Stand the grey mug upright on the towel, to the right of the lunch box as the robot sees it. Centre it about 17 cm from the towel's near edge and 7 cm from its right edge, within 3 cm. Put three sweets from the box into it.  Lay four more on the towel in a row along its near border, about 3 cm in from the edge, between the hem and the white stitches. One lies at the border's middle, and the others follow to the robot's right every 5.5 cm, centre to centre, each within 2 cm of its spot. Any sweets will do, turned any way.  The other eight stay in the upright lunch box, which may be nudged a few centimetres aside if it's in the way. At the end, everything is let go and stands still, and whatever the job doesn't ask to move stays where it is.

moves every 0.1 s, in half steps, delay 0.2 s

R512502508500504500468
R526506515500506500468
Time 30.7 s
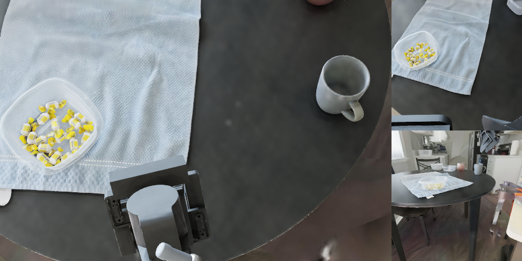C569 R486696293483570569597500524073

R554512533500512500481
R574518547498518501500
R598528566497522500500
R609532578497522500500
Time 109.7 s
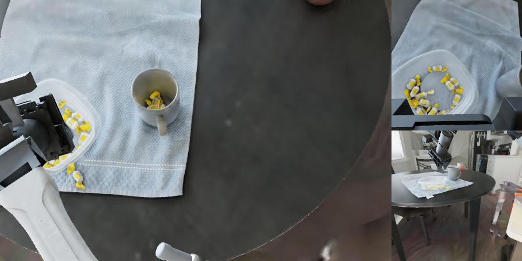C569 R440721332506574566595476519041

R494510524498498501493
R488524544
R486544554494498500500
R491572563494498500500
R498594565497496500500
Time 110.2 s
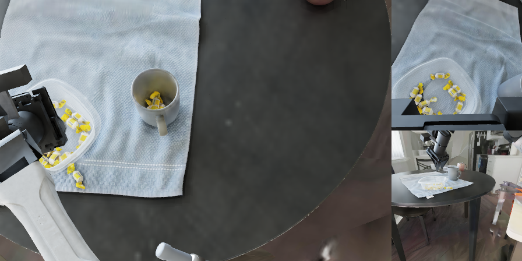C569 R437720337504572569596477518034

R509606545493494498500
R509602535493494498500
R501582526494494500500
R497572518494492500500
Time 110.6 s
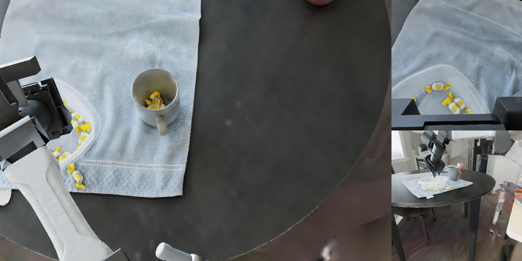C569 R437733346506573568596477516034

R495562512494492500500
R495548512496492501500
R496530511497494503500
R496518511500494503500
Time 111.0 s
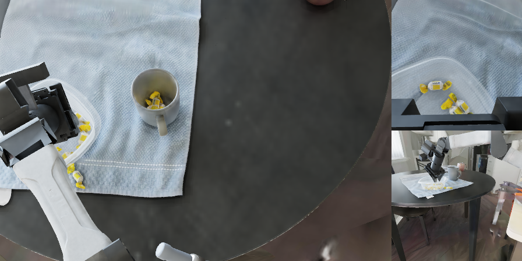C569 R438743347507576565595475518034

R496508511501494504500
R496506511501496504500
R499508508
R501508507
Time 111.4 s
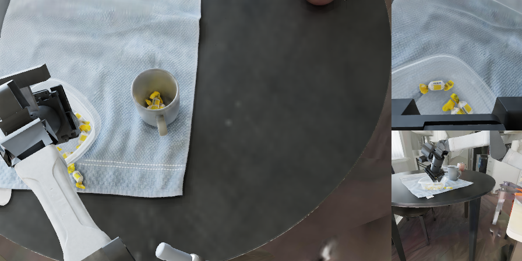C569 R437745348507576565595476518034

R501508507
R501508504
R499508498
R497510497
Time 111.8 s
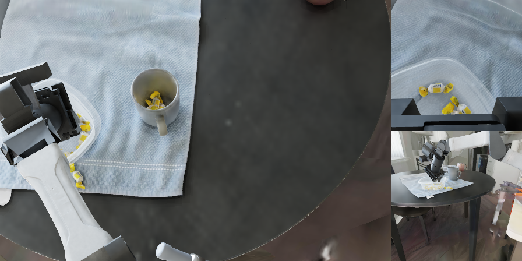C569 R437745349505576565596477519034

R499510496
R500508494
R500508494
R500506497
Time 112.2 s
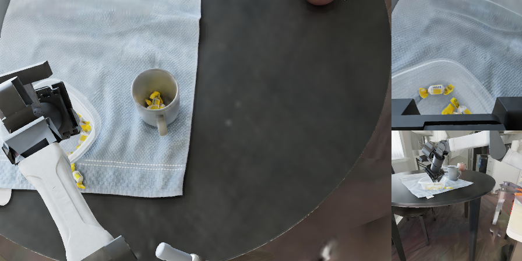C569 R437745349504576565595478520034

hold
hold
R502504499499500498485
R502506499499500498485
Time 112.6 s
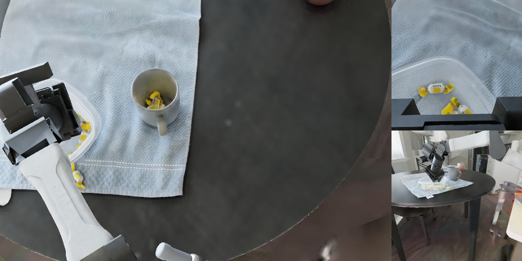C569 R437746349505576565595477520034

R500508497499500498474
R499502498500500500485
R500500500500500500489
R500500500500500500489
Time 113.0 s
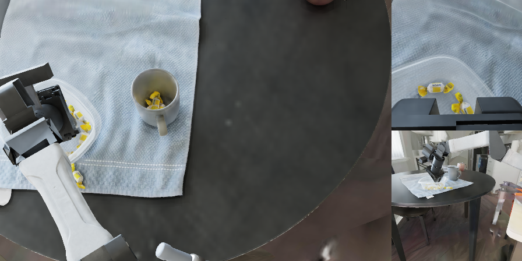C569 R438747349505576565595477520011

R500500500500500500489
R500494503501500502490
R497488505503500503490
R495462504507500505490
R494434502510500505490
R494390500515500508490
R494346500520500512490
R501318492523500512490
R502304487523500512490
R509334477516500507490
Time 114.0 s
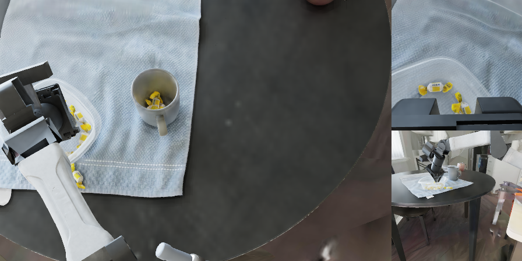C569 R438745349505576565595477520011

R517376470507500502490
R515422474
R512446480
R507450486
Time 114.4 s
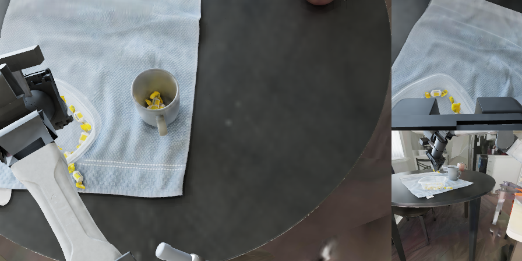C569 R439724347501571570596480519011

R503450492507500502490
R503446495508502503490
R502446496508502503490
R500446497508500503490
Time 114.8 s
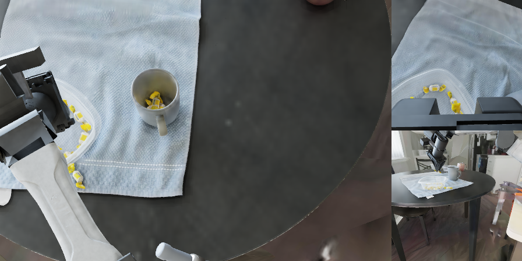C569 R440724345503573568596479519011

R500450497508500503490
R500462500507502502490
R501480502
hold
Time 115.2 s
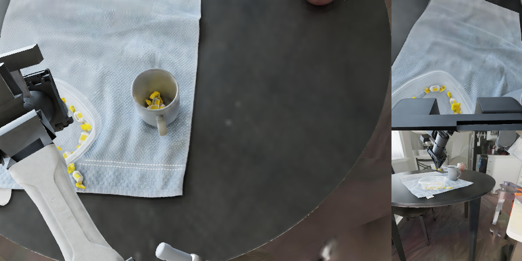C569 R440720345502572569596479519011

R502518499
R502520499
R500520500
R500520503
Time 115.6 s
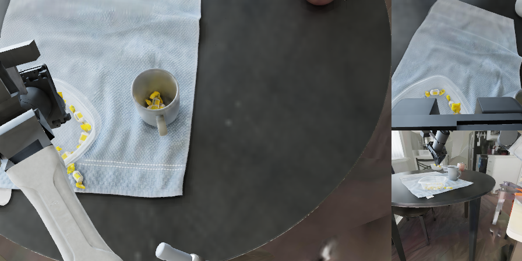C569 R440715345502570572596480518011

R498524501
R498522501
R498522501
R500520503
R498514501
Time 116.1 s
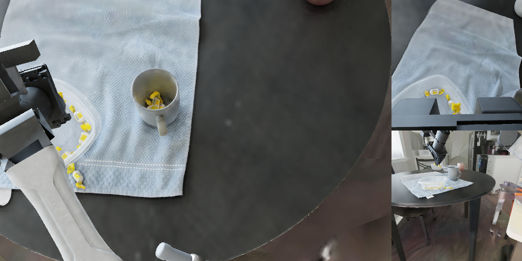C569 R440715345502570572596479518011

R498506501
hold
R500494500
R500494500
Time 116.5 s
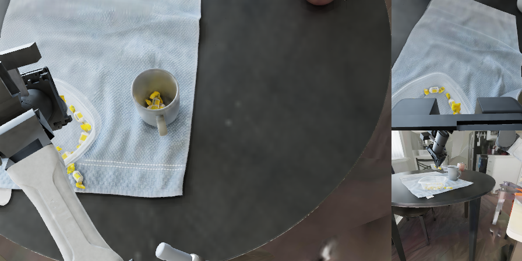C569 R440718345503571570596479518011

R500494500
R508494488501494502490
R520494475500490500490
R540484445497480500490
R546448437504470505490
R560424420508458509490
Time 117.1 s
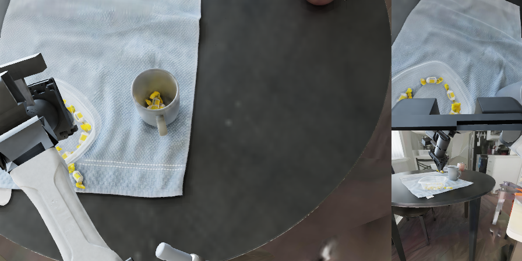C569 R443725340505575566595476521011

R571418413509452511490
R552480440511458509490
R524548472509466508490
R494602505508476506490
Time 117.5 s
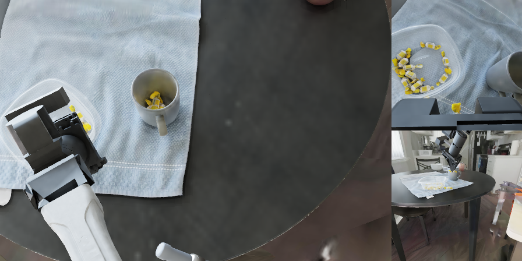C569 R456722323496579561590476537011

R483624514504482505490
R480594523508488506490
R479564528512492508490
R481536527512494508490
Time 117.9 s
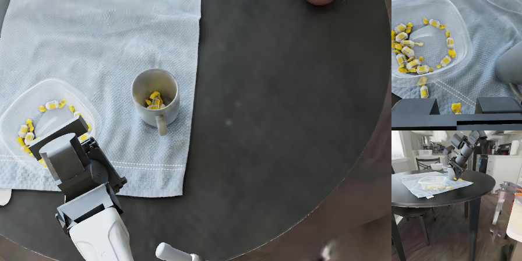C569 R460737319490580560586477545011

R482524526512494508490
R487514519508494506490
R492512509503496503490
R495508504
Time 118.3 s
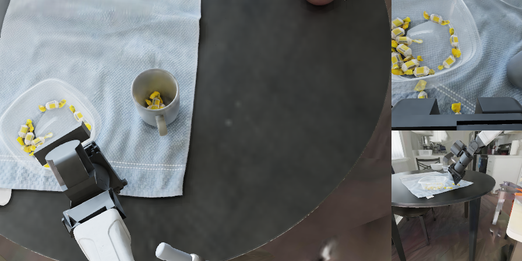C569 R458745322488577563586477545011

R497506503
R497506503
R497506503
R496504501500496503516
R498502501501496502516
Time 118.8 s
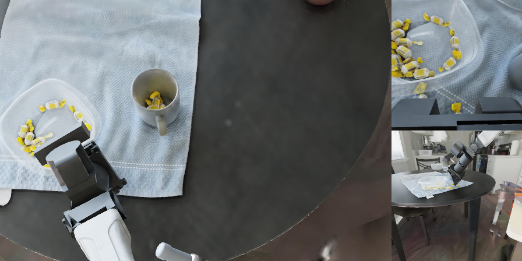C569 R457745322487576564586477545011

R498500501501498502515
hold
R502502496
R503502495
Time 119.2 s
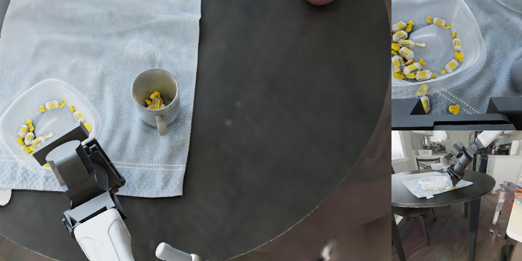C569 R457746323485575564586477546027

R503502495
hold
hold
R498496501
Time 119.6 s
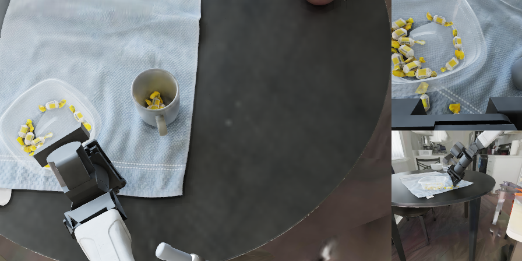C569 R457746322486576563585477547026

R498496501
R498496501
R498496501
R500496503
R500496503
R498496501
R498496501
R498496501
R498496501
R498496501
R500496503
R500496503
R498496501
R498496501
R498496501
R501496502
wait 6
R495486510504500502500
R490474519505500503500
R493446514
R497424505
R507392489499500498515
R512364480495500497515
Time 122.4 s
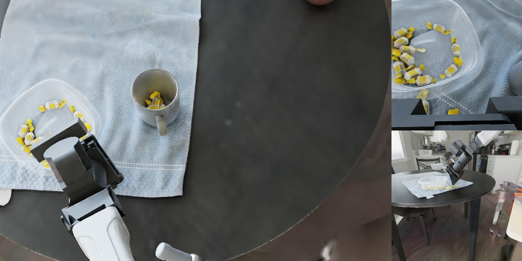C569 R456744324485574565586477546026

R489374509492498497508
R470402536488496495500
R454474555482496491500
R450556556471494485500
